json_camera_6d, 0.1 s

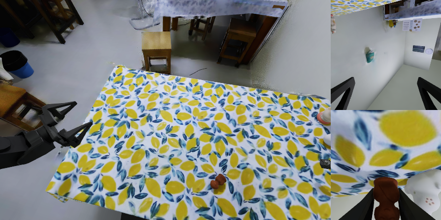R 680 268 537, 36 64 68, 50 -75 44, 36. L -273 14 473, 72 -57 39, -69 -64 34, 99. Base. Camera 646, 0 -52 -86
{"right": {"position": [0.680, 0.268, 0.537], "rotation": [-0.790, -0.183, 0.585, 0.497, -0.750, 0.436], "gripper": 0.036}, "left": {"position": [-0.273, 0.014, 0.473], "rotation": [-0.055, 0.517, 0.854, -0.689, -0.639, 0.342], "gripper": 0.099}, "base": [0.000, 0.000, 0.000]}

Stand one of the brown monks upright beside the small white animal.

{"right": {"position": [0.690, 0.274, 0.535], "rotation": [-0.769, -0.126, 0.627, 0.481, -0.760, 0.437], "gripper": 0.000}, "left": {"position": [-0.273, 0.014, 0.473], "rotation": [-0.055, 0.518, 0.854, -0.689, -0.638, 0.343], "gripper": 0.100}, "base": [0.000, 0.000, 0.000]}
